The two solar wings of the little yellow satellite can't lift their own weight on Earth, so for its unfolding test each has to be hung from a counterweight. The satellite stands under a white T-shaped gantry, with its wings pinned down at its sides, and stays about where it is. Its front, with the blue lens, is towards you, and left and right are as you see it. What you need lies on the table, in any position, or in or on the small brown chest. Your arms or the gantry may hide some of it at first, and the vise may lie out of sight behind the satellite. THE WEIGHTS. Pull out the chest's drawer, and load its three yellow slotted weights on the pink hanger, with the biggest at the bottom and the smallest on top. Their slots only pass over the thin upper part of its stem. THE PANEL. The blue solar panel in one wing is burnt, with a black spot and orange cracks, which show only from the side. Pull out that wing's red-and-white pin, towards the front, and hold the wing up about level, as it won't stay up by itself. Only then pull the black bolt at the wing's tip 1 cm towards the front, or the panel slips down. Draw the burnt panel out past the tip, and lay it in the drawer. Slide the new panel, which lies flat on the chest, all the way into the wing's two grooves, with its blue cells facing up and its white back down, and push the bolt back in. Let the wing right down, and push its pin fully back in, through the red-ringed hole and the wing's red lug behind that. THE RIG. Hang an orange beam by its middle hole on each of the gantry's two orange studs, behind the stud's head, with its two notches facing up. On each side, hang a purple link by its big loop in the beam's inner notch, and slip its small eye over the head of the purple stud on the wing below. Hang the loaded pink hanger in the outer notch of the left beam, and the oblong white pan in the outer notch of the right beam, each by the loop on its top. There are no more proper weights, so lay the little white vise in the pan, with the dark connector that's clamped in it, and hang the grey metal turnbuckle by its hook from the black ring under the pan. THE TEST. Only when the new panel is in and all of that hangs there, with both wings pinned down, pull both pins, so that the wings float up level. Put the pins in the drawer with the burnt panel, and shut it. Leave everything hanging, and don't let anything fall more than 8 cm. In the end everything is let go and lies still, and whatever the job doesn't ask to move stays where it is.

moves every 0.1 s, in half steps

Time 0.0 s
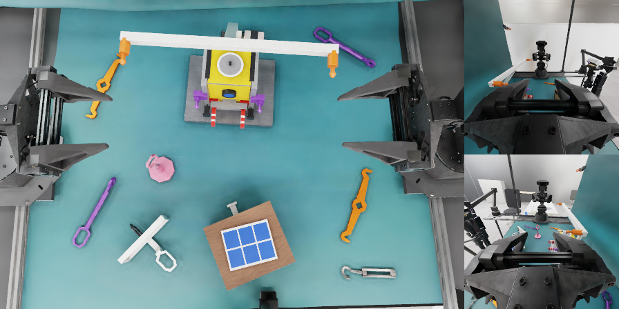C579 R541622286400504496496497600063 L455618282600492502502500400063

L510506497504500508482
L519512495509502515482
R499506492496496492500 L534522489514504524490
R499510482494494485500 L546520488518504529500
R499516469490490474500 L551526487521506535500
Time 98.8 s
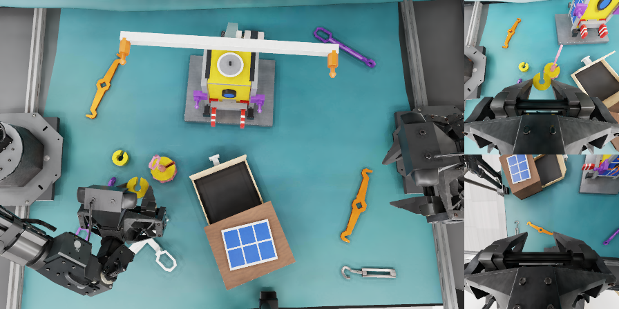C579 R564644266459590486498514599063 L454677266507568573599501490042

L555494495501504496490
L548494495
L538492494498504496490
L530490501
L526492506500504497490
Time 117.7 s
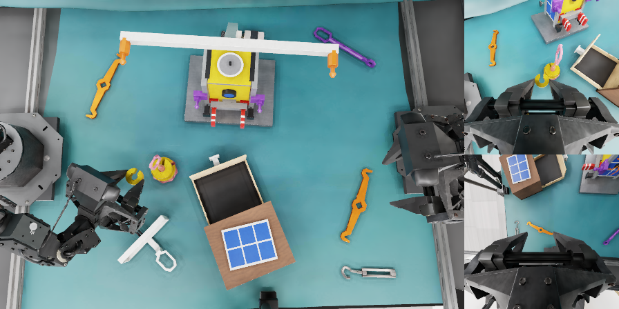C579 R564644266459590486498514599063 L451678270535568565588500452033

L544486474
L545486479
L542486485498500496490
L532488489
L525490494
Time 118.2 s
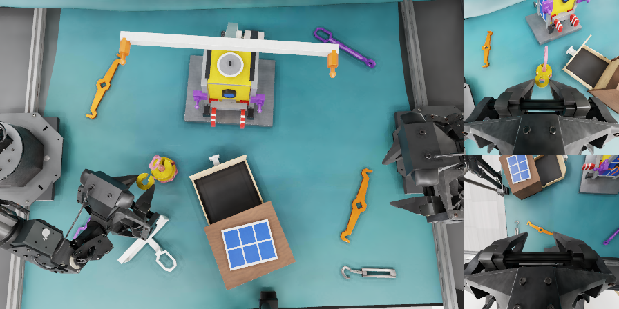C579 R564644266459590486498514599063 L457678268535568564588499452033

L524492499500500497490
L523492500
L522490502
L522490505
L520490503
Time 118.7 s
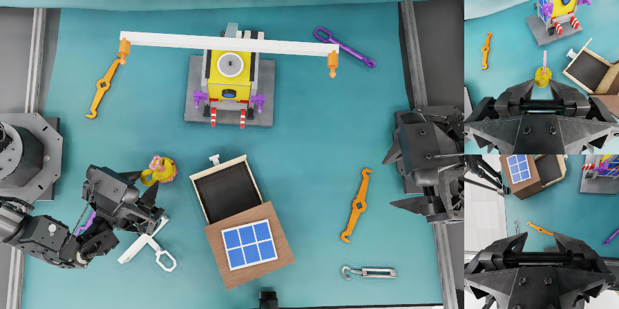C579 R564644266459590486498514599063 L459678271535568565588500453033

L517490501
L514490496
L512490494
L511490493
L512488494
L512490492
L511490493
L511490493
L511490493
L511490493
L511490493
L512490492
L511490493
L511490493
L509490495
L509490495
L511490493
L509492495
L511490493
L511490493
L511490493
L511490493
L511490493
L509492495
L509492495
L511490493
L510488490500504497490
L510490490
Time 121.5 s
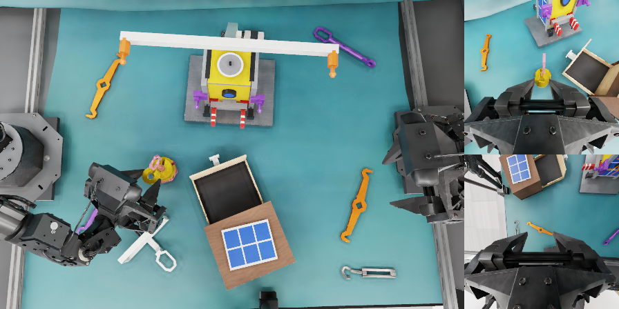C579 R564644266459590486498514599063 L459678271535567565588500453033

L510490490
L511488493
L511490493
L509490492
L510490490
L510490490
L509490492
L509490492
L509490492
L510490490
L510490490
L508492493
L506492492
L508492493
L506492492
L506492492
L507492495
L507492495
L506492492
L505494494
L505494494
L508492493
L508492493
L506492492
L507496501
L508498509
L510498513
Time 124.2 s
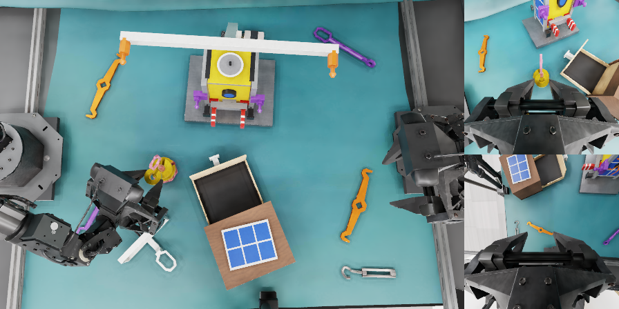C579 R564644266459590486498514599063 L461677271537567564587499451033

L511496519
L509496520
L508494519
L506494515
L506494512
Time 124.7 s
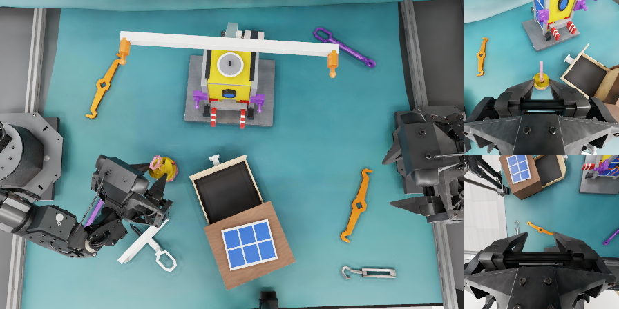C579 R564644266459590486498514599063 L463677274536567564587499452033

L506494515
L506494512
L504496508
L501494506
L500496503
L500496503
L500496503
L500494503
L499496504
L499496504
L499496504
L498496503
L499494502
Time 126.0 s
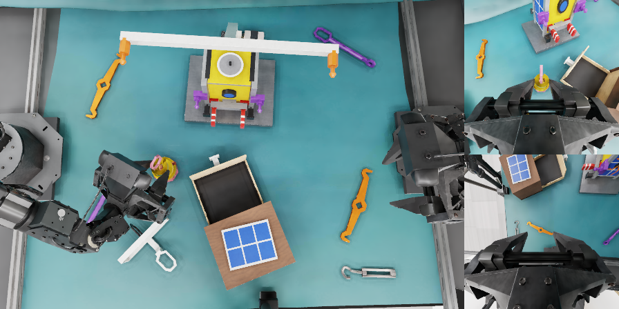C579 R564644266459590486498514599063 L464677276537567564587499451033

L499496504
L500498503
hold
L499496502
L500496503
hold
L500496503
L500496503
hold
hold
L499498502
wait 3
L500508503500500503490
L498516506
L498522506
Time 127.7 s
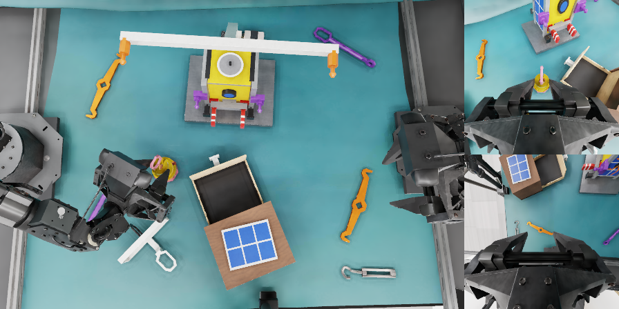C579 R564644266459590486498514599063 L464678276537568564587499451033

L497526508
L498526503
L496524505502496501490
L498526503
L497526500
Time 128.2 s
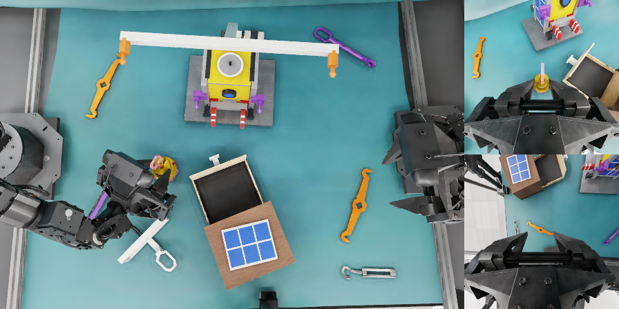C579 R564644266459590486498514599063 L464681277536567564588499452033

L497520500
L497512500
L497510500
L497508500
L497508500
L497508500
L497508500
L497508500
L497508500
L497508500
L497508500
L497506500
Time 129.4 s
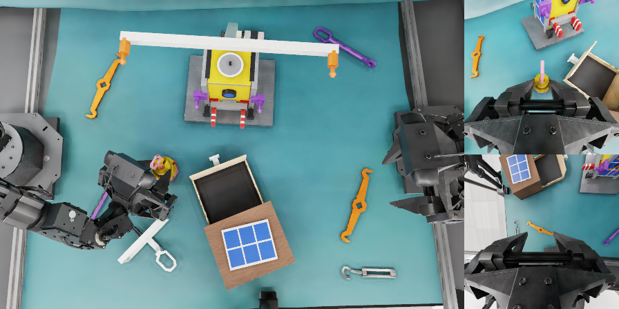C579 R564644266459590486498514599063 L464683277536567565588499452033

L497506500
L498506499
L497506500
L498506499
L498506499
L497506500
L497506500
L497506500
L497506500
L497506500
L497506500
L497506500
L497506500
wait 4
L500500500500500500514
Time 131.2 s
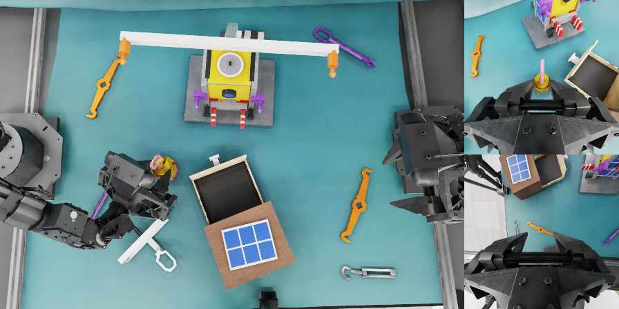C579 R564644266459590486498514599063 L464683277536567565588500452035

L500500500500500500512
L494482482498502499509
L489464463
L486450450
L487446446495504496500
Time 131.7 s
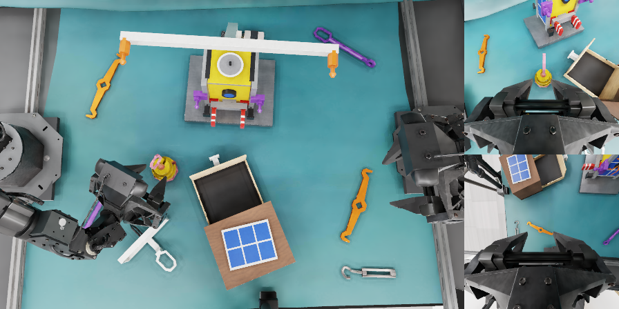C579 R564644266459590486498514599063 L460680273535567565588501452045

L502452443490504503500
L514458440487506510500
L534462438482510519500
L549464435479514527500
L558462436477518525500
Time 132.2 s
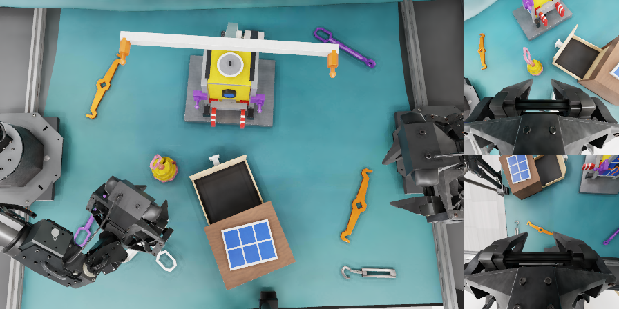C579 R564644266459590486498514599063 L464673260529578556582510444045

L562462442479520524500
L562460442478524521500
L563460443477526520500
L565460444475530516500
L565458447474530513500
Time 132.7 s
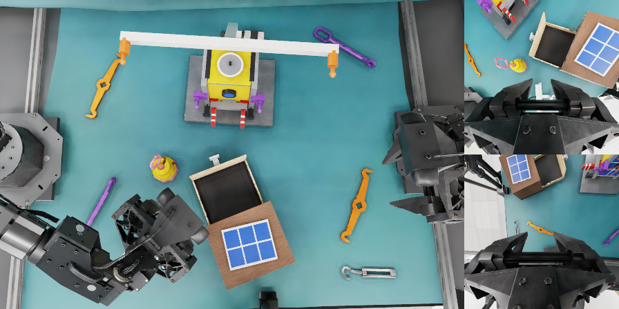C579 R564644266459590486498514599063 L475667249522590538565515426045

L565458450476532511500
L567460451477532510500
L565460454477534507500
L561462459478532503500
L548466469483522499500
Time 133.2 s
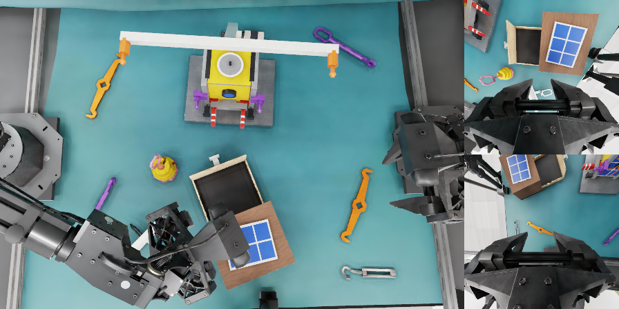C579 R564644266459590486498514599063 L486663240519596519543509410045

L541468474485518496500
L537468476485518496500
L537468479485516496500
L535470479488514496500
L530472485489510494500
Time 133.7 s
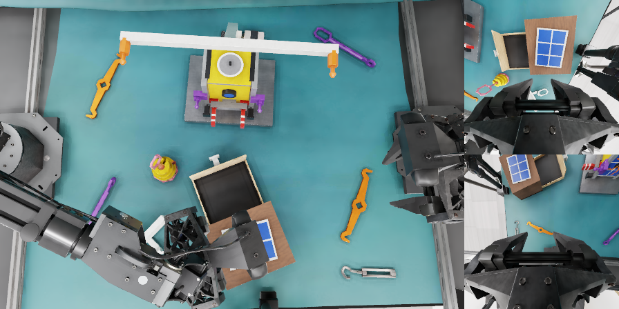C579 R564644266459590486498514599063 L490661236519598510531504405045

L526472487492510494500
L527472488492510494500
L528470487491510493500
L528472487491510493500
L524472489492508494500
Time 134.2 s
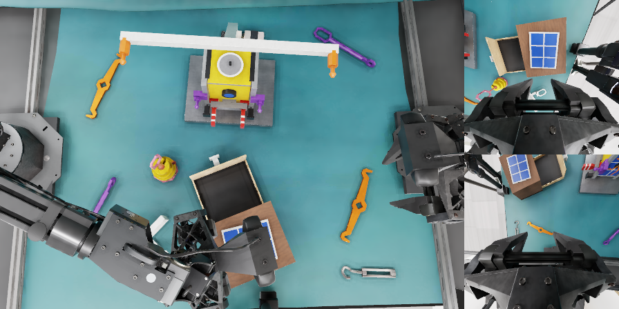C579 R564644266459590486498514599063 L493660235519598506525501403045

L521474493493504492500
L518476494495502493500
L517476495495502493500
L515476497496502492500
L514476498496500492500
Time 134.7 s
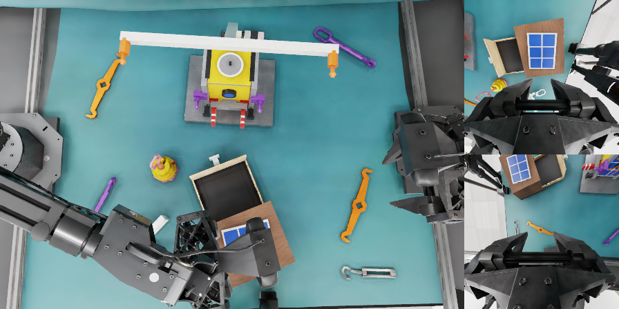C579 R564644266459590486498514599063 L493660234518598505523500403045

L514476496496500492500
L514476496496500492500
L515476497496500492500
L514474496496500492500
L514474496495500493500
L514476496495500493500
L514476496496500492500
L514476496496500492500
L515476497496500492500
L515476497496500492500
L514476496495500493500
L514476496495502493500
L514476496496502492500
L515476497496500492500
L514476496496500492500
L514476496496500492500
L514476496496500492500
L514476496496500492500
L515474494495502491500
L514474496496500492500
L512478497495500493500
L511476496495500493500
L512482497495500493500
L514486496496500492500
L514492498496500492500
L511498499497500495500
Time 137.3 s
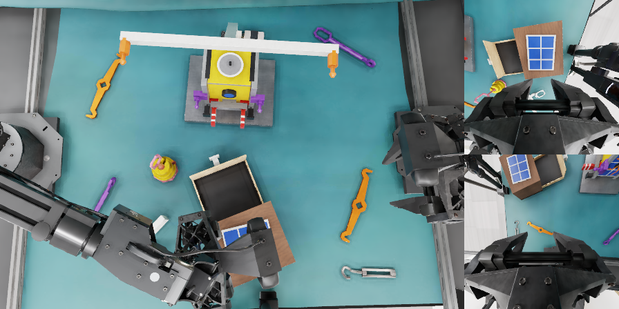C579 R564644266459590486498514599063 L494660234520598504523499403045

L510504500
L509504502
L510500500497498495500
L508502499497500495500
L510502500497498495500
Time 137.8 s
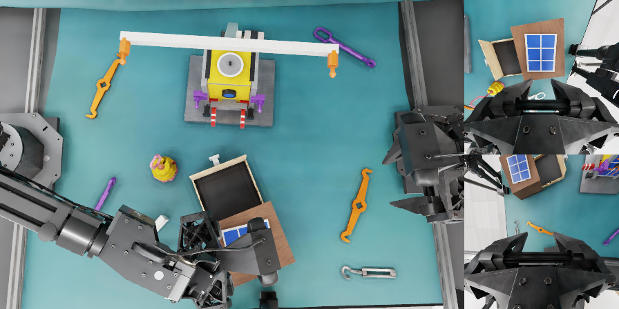C579 R564644266459590486498514599063 L495663234520598504523499403045

L510504500497498495500
L510504503497498495500
L510504500
L510498500
L508498499
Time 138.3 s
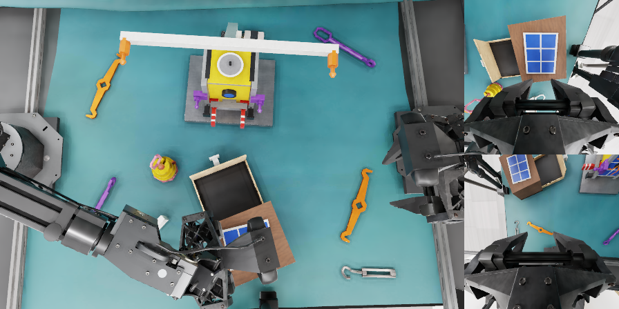C579 R564644266459590486498514599063 L495666234520598503524499403045

L508498499
L510500500
L510500500
L509500502
L510500500
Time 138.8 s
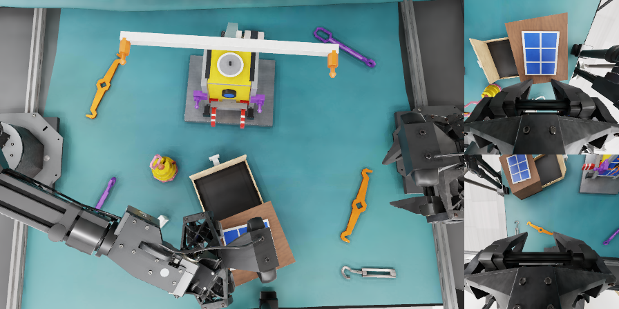C579 R564644266459590486498514599063 L495669234520598503523499403045

L510500500
L510498500
L510494500
L500500500500500500500
hold
L501496498
L501494498
L504492498
L502490497
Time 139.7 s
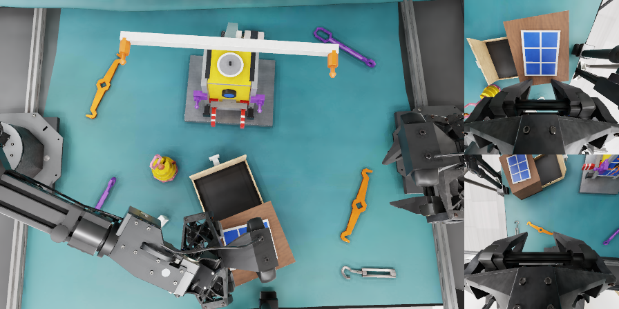C579 R564644266459590486498514599063 L495671234520598504523499403045

L505488497
L505486497
L507486495
L508486493
L508486493
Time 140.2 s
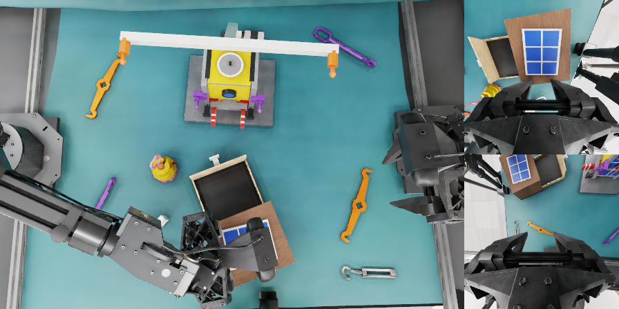C579 R564644266459590486498514599063 L494671234519598505524500403045

L515484494
L522484497497496495500
L522484497497496495500
L528482500497494495500
L530482501497494495500
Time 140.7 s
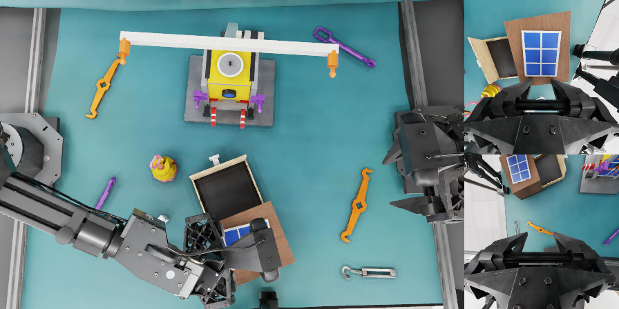C579 R564644266459590486498514599063 L496671234518598505525500403045

L530480504497494495500
L530484504497494495500
L532482505498494493500
L531482506498494493500
L532486508497494495500
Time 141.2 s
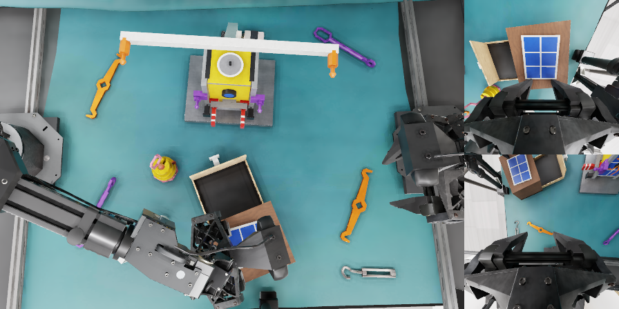C579 R564644266459590486498514599063 L499671234518598506528501404045

L532482508495494493500
L532480508496494492500
L531480506498494493500
L532484508498494493500
L531480506497494495500
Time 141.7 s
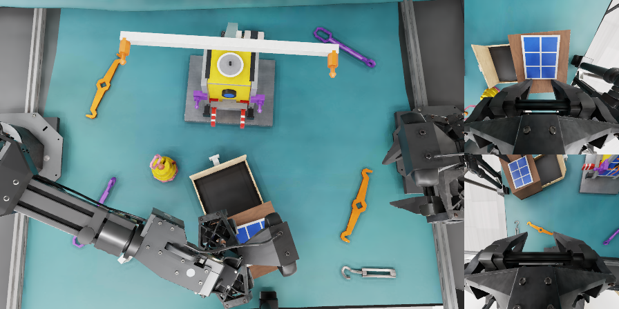C579 R564644266459590486498514599063 L502671235518598506530500405045

L531478506495494493500
L531476506495494493500
L531476506498494493500
L532472505496494492500
L533472503496494492500
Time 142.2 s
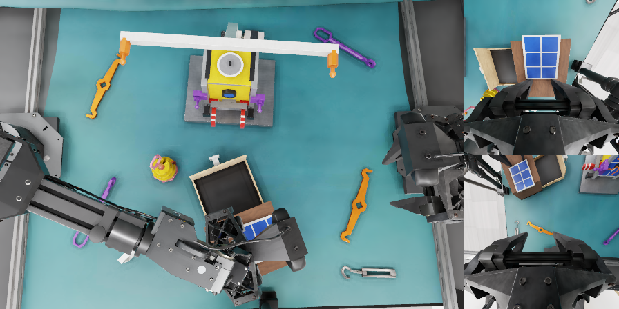C579 R564644266459590486498514599063 L505671236517598507533501406045

L532472505496494492500
L532474505496494492500
L533478503496494492500
L533482503496494492500
L527480504496496492500
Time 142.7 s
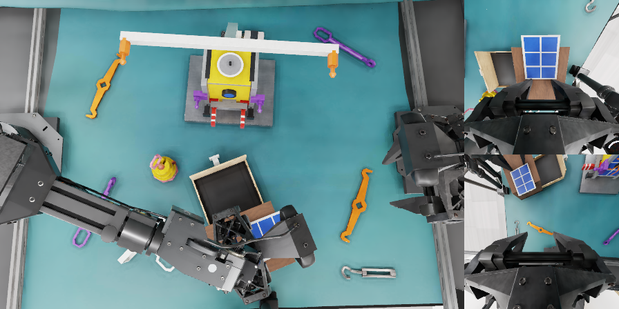C579 R564644266459590486498514599063 L508671237517598507536500407045

L522482505496498492500
L518482504498498493500
L516480502498498493500
L500500500500500500500
hold
L503496500
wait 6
R491502505502508497463 L503490500
R483504512502516494463 L503482500
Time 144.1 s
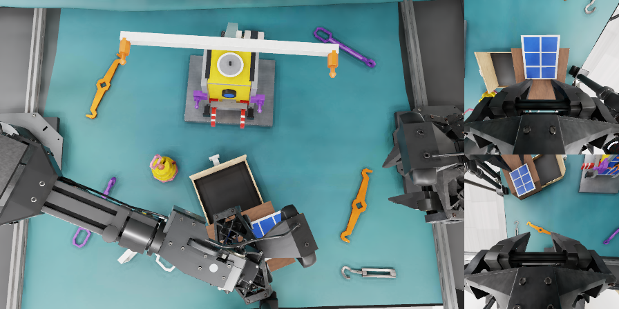C579 R564644266460591487499514599050 L509671237517598507536500407045

R469506516506528489476 L503462500
R457506522508536486495 L505440497498500496500
R454508522511538486500 L483430505497504495500
R454506525512536489500 L460428509497508495500
R465504518511528493500 L460428509497508495500
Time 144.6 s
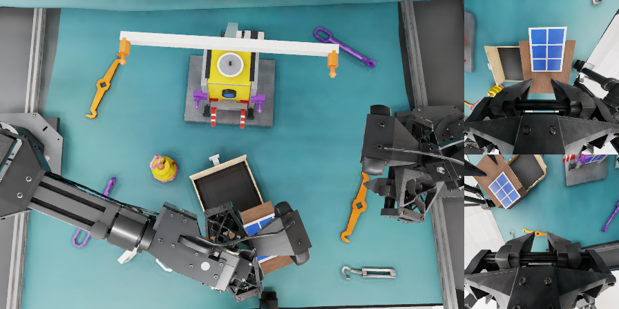C579 R556647270469595502526506596027 L503666239512599509535504407045

R468504518509526495500 L450432509495508493500
R466504517509526495500 L440436514497510495500
R465504518509528495500 L433434513495512493500
R464504523509528495500 L430438514495512493500
R464504523511530496500 L429442512493512492500
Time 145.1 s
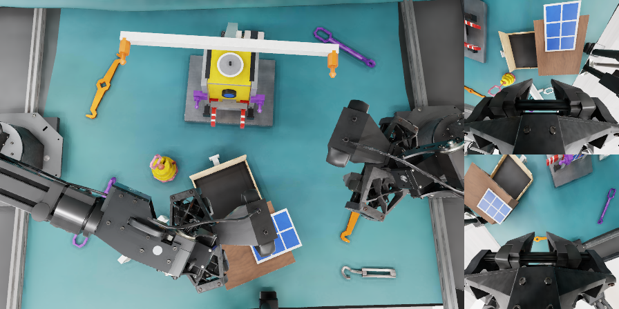C579 R549650273475596514545498589027 L488659244511599508530504405045

R463506521511530496500 L429446515493512492500
R463506521511530499500 L428448517493512489500
R461504523511530499500 L426452516493512489500
R463504524511530499500 L426454516493512489500
R463504524513530500500 L429458515493512487500
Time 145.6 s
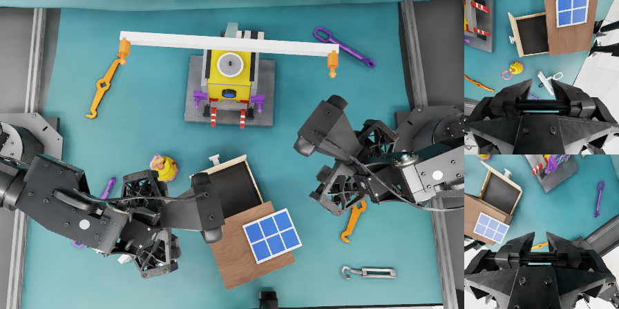C579 R542653277483595527563490577027 L472652249514599505523501403045

R463506524513530500500 L428462517493512487500
R461506523513528503500 L428464517493512487500
R462504526513528503500 L428468517491512485500
R460504524513528506500 L425470517490514484500
R462506526515530504500 L428474517491514483500
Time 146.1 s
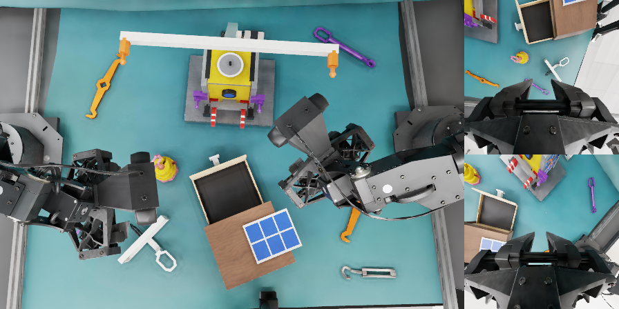C579 R534656280489592538578484561027 L454647255522598499516496401045

R460506527513530506500 L428478517492514481500
R460506527515530507500 L428482517491514480500
R463504527515528507500 L432484518491512480500
R456506529518532509500 L435488515491512480500
R449510531518536512500 L438492514491512480500
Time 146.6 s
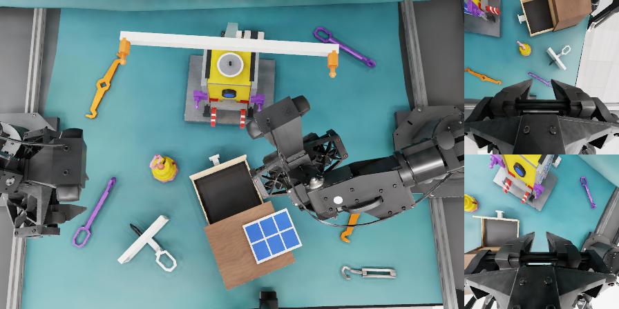C579 R525660285496587550590481540027 L438645260534594492507489401045

R444514535522538515500 L461494507493510487500
R444514535523538516500 L487494500495506491500
R445514538523538519500 L502496494498504496500
R449512536523534519500 L505496494
R463502527517524514500 L507496495
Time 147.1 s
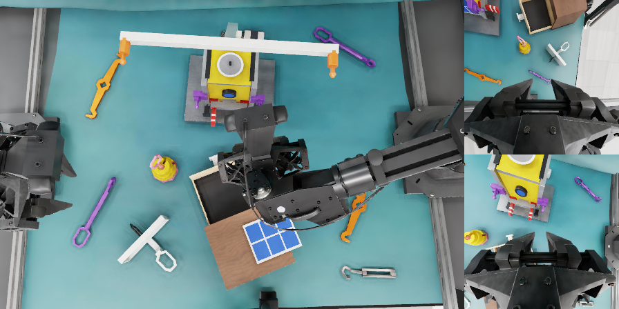C579 R514667290502578563598487512027 L434645261537592489504487401045

R470498522513518513500 L505496494
R473496522513518513500 L507494495
R474496523512518514500 L507494495
R479494524513516513500 L507494495
R485488519510510510500 L507494495
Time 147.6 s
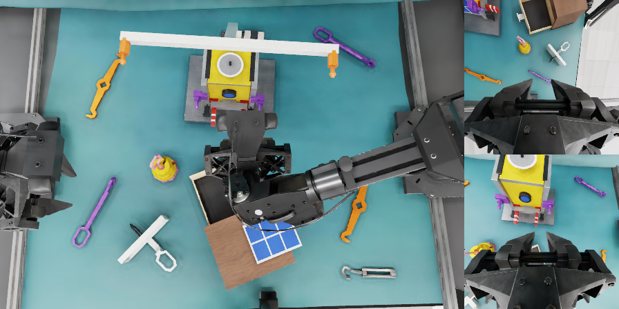C579 R509670293504573568600493501027 L434645261537592489504487401045

R488488516507508508500 L507494495
R488488516507508508500 L507494495
R486488517508510509500 L507494495
R486488517510510510500 L505494494
R488486516508510509500 L506494492
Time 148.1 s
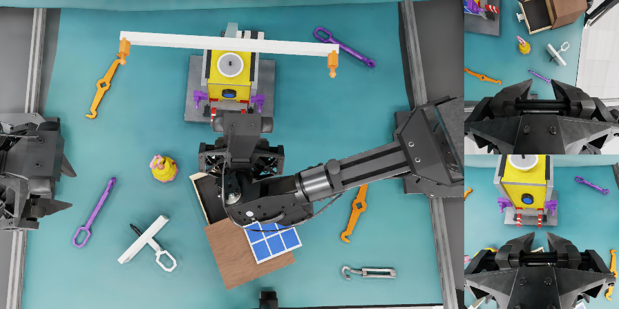C579 R506672294505570571600497496027 L434645261537592489504487401045

R493484512505506507500 L505496494
R497482513503506505500 L505496494
R498480512503504505500 L507494495
R497480510503504505500 L507496495
R497480510 L507496495
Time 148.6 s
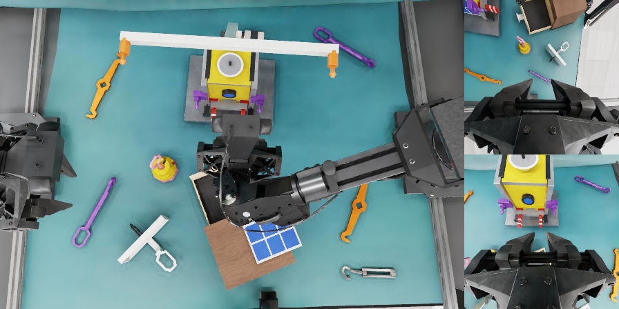C579 R506672294505569572600499494027 L434645261537592489504487401045

R498480512 L507496495
R500478510 L504494495
R501478511 L504496495
R500480510 L505496497
R500478510 L504496495
R500480510 L504496495
R500480510 L504496495
R500480510 L504496495
R500480510 L504496495
R500478510 L505496497
R500480510 L504496495
R500478510 L504496495
R500478510 L502496497
R500480510 L504496498
R500478510 L505496497
R500480510 L505496497
R500480510 L502498497
R498478512 L504494495
R501480511 L504496495
R500478510 L502496497
R502494527 L504496495
R503504538 L502496497
R508510545 L504496495
R509508543 L504496498
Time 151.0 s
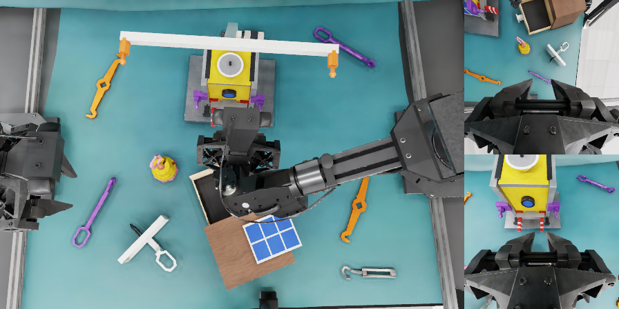C579 R505675298504570571600500494027 L434645261538592489503487401045

R510508536503502500500 L502496497
R508504529 L504496495
R507502523 L502496497
R508502522 L502496497
R508500522 L502496497
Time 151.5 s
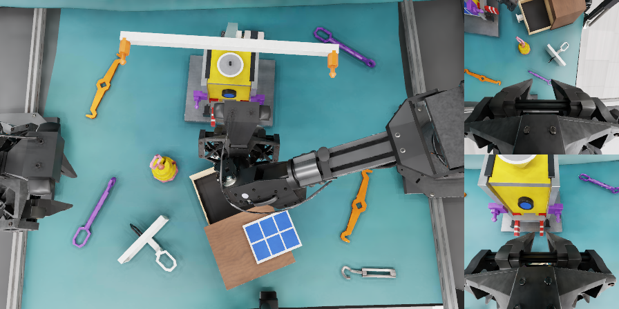C579 R506679302504570571600500494027 L434645261538592489503487401045

R507500521 L502496497
R507500521 L504496495
R507500521 L502496497
R509494517 L504496498
R506490515 L504496498
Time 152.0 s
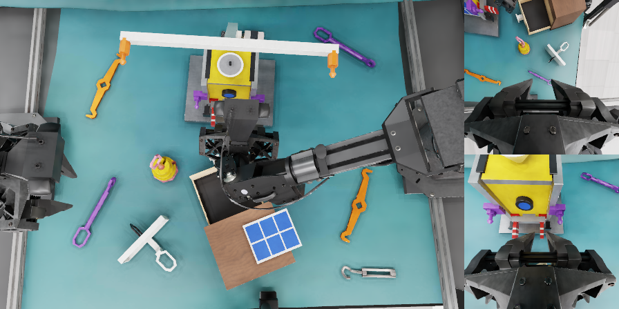C579 R506681303505570571600500494027 L434645261538592489503487401045

R506488512 L504494498
R506488512 L504496498
R506486512 L504496498
R507486511 L504496498
R505486509 L504496498
R503486505 L504496498
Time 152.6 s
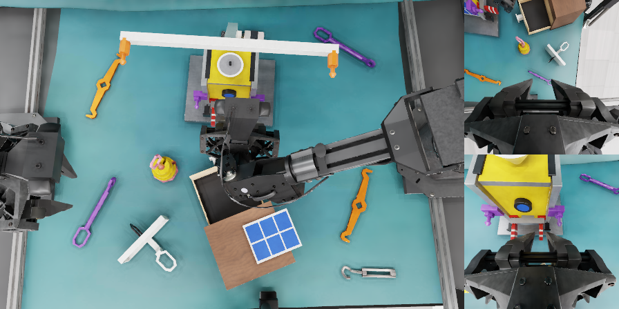C579 R506681304506569572600499493027 L434645261537592489503487401045

R502486504 L504496498
R503486502 L504496498
R502486504 L504496498
R503486502 L504496498
R500486503 L504496498
R500486503 L504496498
R502486504 L504496498
R500486503 L504494498
R500486503 L503494500
R502488504 L501496498
R500486503 L501496498
R502486501 L503494500
R502486504 L504494498
R500486503 L503494500
R500486503 L501496498
R500486503 L503494500
R502486504 L503494500
R502486504502500501473 L501494498
R500486503502500501473 L501494498
R502486501502500501487 L503496500
R500486503502500501494 L503494500
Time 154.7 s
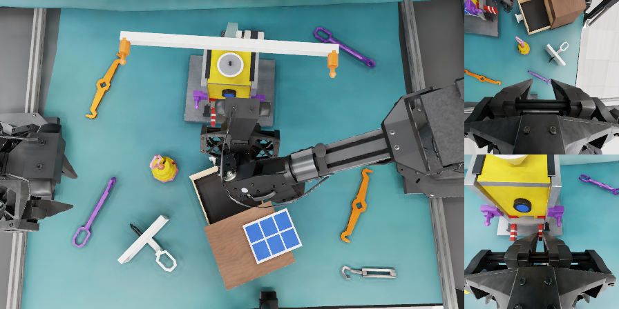C579 R506681305506569572600499493007 L434645261538592489503487401045

R500486503502500501494 L503494500
R500486500499500502494 L503494500
R502488501 L502494497
R500486503 L501496498
R500486503 L501496498
R500486503 L503496500
R500486503 L503496500
R500486503 L503496500
R500486503 L503496500
R499486502
R500486503
R500488503
R500488503
R498488503
R500486503
R500486503
R500488503
R499486502
R499486502
R500488503
R500488503
R500488503
R500488503
R500488503
R500488503
R499486502
R500488503
R499494489
R497498475502498501494
R496498466
R496496461
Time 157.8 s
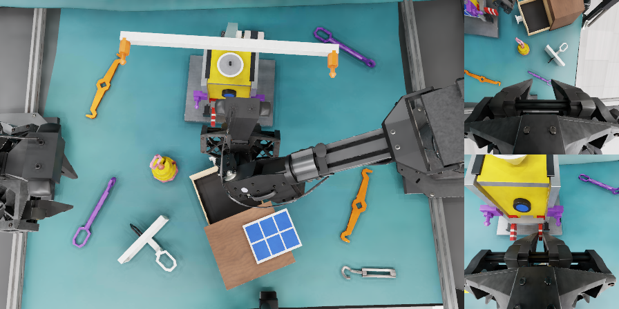C579 R507681304506569572600499493007 L435644260538592488503486401045

R495498452
R496500451
R494500449
R494500449
R502492458496506505494
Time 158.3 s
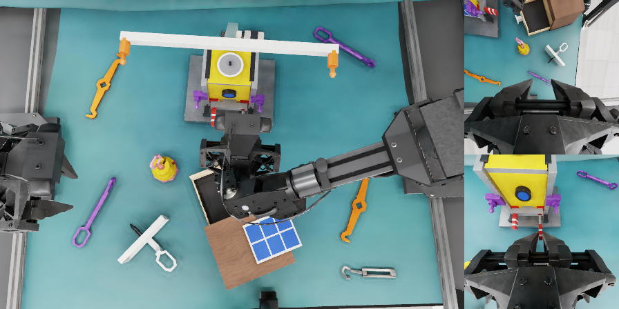C579 R507680296506569572600499492007 L435644260538592488503486401045

R509486469493512509494
R526484487489526514494
R538480497485534516494
R560494504486528512494
R576508507488522508494
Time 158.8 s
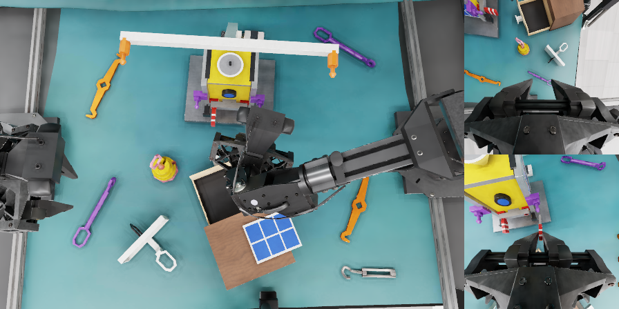C579 R515678295513576564596506474007 L435644260538592488503486401045

R569512504491514505494
R568518498498492499494
R572526499503476492494
R561524494505472494494
R553528494506470492494
